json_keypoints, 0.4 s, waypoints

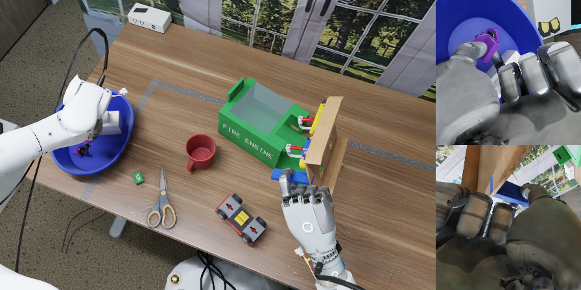R 455 -26 292, 93 24 -27, -19 -32 -93, 6, tips -50 -154 229, -49 -169 231, -23 -142 136, -2 -144 133, 17 -151 126. L 451 529 119, -60 29 -74, 65 72 -24, 5, tips -72 155 214, -73 170 216, -45 148 126, -24 150 123, -4 157 116. Camera 111 14 1034, 43 16 -89, 35 -94 0
{"right": {"points": [342.7, -54.8, 324.1, 457.0, -21.6, 303.9, 452.1, -30.1, 279.4], "thumb": [-49.7, -153.9, 228.9], "index": [-49.4, -168.7, 230.6], "middle": [-23.0, -142.2, 136.1], "ring": [-2.2, -144.1, 132.9], "little": [17.2, -150.5, 125.6]}, "left": {"points": [523.6, 493.6, 208.4, 459.5, 538.1, 116.4, 442.9, 519.8, 122.6], "thumb": [-72.1, 155.3, 214.0], "index": [-73.2, 170.4, 216.3], "middle": [-44.9, 147.8, 125.6], "ring": [-24.0, 150.4, 123.2], "little": [-4.4, 157.0, 116.0]}}

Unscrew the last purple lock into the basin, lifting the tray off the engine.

{"right": {"points": [380.8, -55.2, 348.4, 496.1, -35.9, 319.6, 489.8, -36.7, 300.7], "thumb": [-49.8, -153.7, 229.0], "index": [-49.1, -168.0, 230.3]}, "left": {"points": [515.9, 547.7, 185.8, 449.7, 584.2, 92.0, 438.5, 568.0, 95.8], "thumb": [-72.3, 155.1, 214.2], "index": [-73.1, 170.2, 216.2], "little": [-4.5, 157.1, 115.9]}}
